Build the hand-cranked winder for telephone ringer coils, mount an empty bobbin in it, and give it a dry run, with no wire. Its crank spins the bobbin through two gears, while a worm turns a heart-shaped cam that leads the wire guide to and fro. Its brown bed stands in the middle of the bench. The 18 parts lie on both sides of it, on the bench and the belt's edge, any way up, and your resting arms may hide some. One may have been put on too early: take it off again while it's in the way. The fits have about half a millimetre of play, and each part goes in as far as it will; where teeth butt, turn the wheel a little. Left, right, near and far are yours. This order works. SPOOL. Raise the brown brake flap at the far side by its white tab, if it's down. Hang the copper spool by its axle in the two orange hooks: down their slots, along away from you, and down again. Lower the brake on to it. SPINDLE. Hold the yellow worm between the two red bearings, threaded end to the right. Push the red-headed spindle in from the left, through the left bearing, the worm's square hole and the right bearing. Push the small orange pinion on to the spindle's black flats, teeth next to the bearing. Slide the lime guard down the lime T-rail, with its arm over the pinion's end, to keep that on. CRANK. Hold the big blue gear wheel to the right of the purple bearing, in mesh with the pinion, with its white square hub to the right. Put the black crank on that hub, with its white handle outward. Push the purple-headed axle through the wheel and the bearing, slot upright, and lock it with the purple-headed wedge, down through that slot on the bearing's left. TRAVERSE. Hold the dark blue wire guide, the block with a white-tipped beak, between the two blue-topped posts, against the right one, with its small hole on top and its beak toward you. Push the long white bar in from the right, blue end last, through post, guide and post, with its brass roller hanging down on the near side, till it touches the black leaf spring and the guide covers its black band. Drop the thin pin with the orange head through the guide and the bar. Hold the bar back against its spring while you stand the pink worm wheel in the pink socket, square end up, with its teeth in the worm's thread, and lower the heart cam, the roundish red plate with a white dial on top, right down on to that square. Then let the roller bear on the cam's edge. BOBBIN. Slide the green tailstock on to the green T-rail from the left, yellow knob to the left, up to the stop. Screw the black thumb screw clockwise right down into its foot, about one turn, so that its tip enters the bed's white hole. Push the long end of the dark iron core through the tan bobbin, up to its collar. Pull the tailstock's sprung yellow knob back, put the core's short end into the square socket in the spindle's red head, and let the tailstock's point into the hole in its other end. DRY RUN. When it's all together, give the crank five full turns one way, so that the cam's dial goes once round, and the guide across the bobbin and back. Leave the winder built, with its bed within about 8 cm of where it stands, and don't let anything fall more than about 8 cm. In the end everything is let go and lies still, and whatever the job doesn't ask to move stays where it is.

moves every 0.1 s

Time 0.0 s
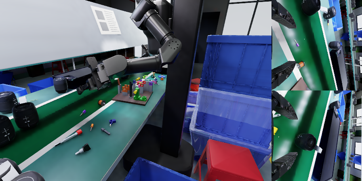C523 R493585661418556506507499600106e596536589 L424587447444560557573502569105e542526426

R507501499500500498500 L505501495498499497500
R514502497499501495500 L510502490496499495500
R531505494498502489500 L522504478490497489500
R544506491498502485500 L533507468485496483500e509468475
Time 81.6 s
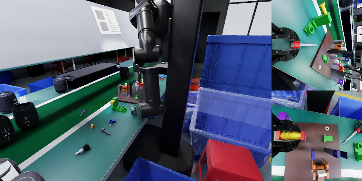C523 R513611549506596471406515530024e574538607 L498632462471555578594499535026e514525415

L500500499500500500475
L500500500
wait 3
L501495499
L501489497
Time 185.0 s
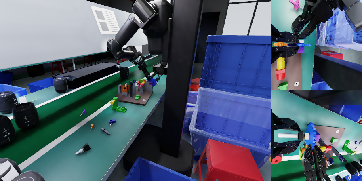C523 R537615572445575463417451526032e599494632 L531604563551585484468501405008e465529496

R496500493
R496499491
R496499491
R497500495
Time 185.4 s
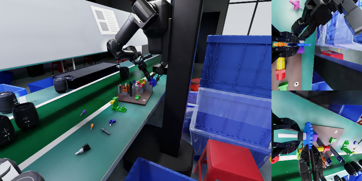C523 R535615569444574463417451526032e600495630 L531604563551585484468501405008e465529496

R499499497
hold
hold
R499500497
R498500495
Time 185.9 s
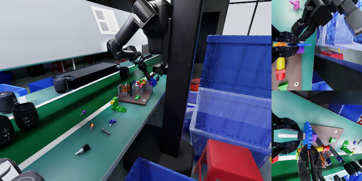C523 R535615568444574463417451526032e601495630 L531604563551585484468501405008e465529496

R498499493
R498499494
R499499496
R499499497
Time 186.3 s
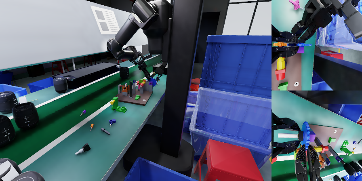C523 R535615567444574463417451526032e601496629 L531604563551585484468501405008e465529496

R500499498
R500499498
R499499498
R499499498
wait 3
R500500499500500500520
R500500499500500500520
R500500499500500500517
R501501502500500500508
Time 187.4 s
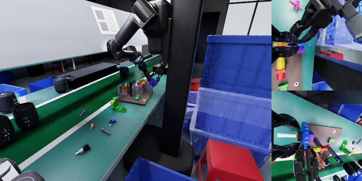C523 R535615566444574462417451526048e601496629 L531604563551585484468501405008e465529496

R500501502
hold
hold
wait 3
R503495503
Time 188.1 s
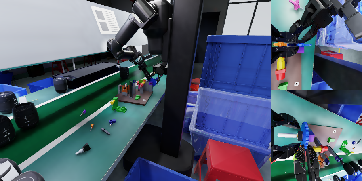C523 R535615567444574462417450526050e601495630 L531604563551585484468501405008e465529496

R507491505
R515484510
R520478515500501499500
R515486525497504497500
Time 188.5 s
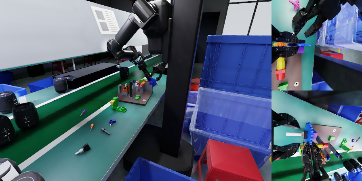C523 R539608572443573463418451529050e595487636 L531604563551585484468501405008e465529496

R508497532495507495500
R497508548494511494500
R492513556492514493500
R488516563492516494500
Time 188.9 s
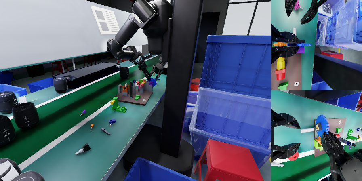C523 R538611591443574465421464550050e589483640 L531604563551585484468501405008e465529496

R489517564492516493500
R489517564492516493500
R488516565493517494500
R488516564493517494500
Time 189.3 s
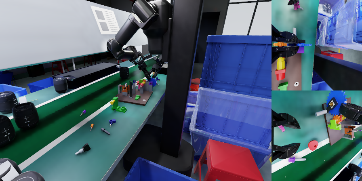C523 R534617616444576468433481571050e592488638 L531604563551585484468501405008e465529496

R488516563492517493500
R487514559493516494500
R487512555494515495500
R490510544495512496500
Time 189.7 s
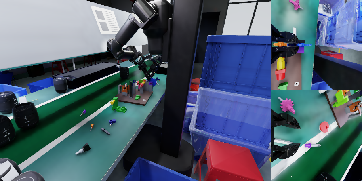C523 R529623638445578471449495586050e595498633 L531604563551585484468501405008e465529496

R492508536496510497500
R494506523497506498500
R496503515498504499500
R498501507
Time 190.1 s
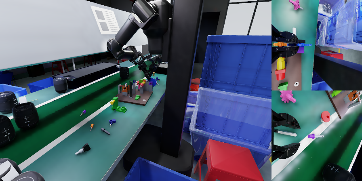C523 R527625646445579473456500590050e594504631 L531604563551585484468501405008e465529496

R500501502
hold
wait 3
R495502496
R488502493
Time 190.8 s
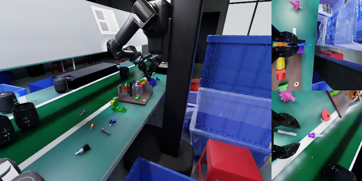C523 R526625646445579473457501590050e593505631 L531604563551585484468501405008e465529496

R475504487
R466507483
R468511484
R475516488
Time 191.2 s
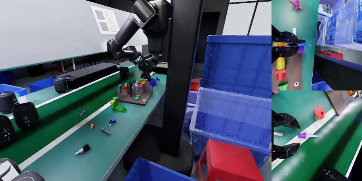C523 R515629640445579473456501590050e591509630 L531604563551585484468501405008e465529496

R486515493
R491510496
R497505499
R499502499
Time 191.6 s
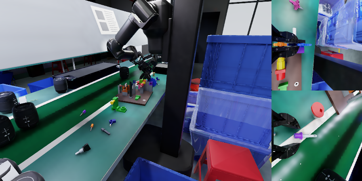C523 R512633639444579473457501590050e589514628 L531604563551585484468501405008e465529496

hold
hold
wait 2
R501500499500499500460
R501500500500499500460
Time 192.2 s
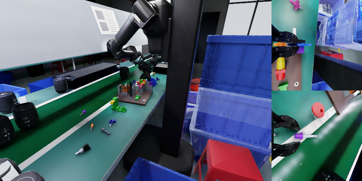C523 R512633639445579473456501590032e589514628 L531604563551585484468501405008e465529496

R500500500500500500460
R499500500500500500477
R500500500500500500483
R500500500500500500483
R500500500500500500483
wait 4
R502493501
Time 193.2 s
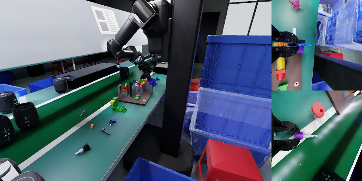C523 R512632639445579472456501590018e589512628 L531604563551585484468501405008e465529496

R503486501
R508473499500498500490
R512463494500495500490
R521465476499487501490
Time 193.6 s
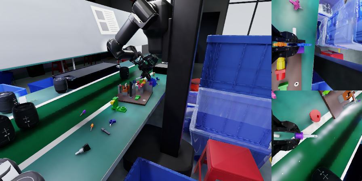C523 R515621637445578469451500587018e591501633 L531604563551585484468501405008e465529496

R528471458497481502490
R532483453497480501490
R530490457498481500490
R521495468498486500490
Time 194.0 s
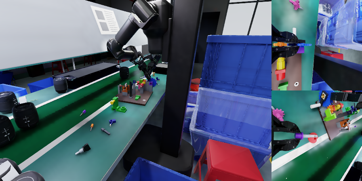C523 R526614620454576453430502571018e591491638 L531604563551585484468501405008e465529496

R514496478498491501490
R510498485499494501490
R508499489499495500490
R510498483499492500490
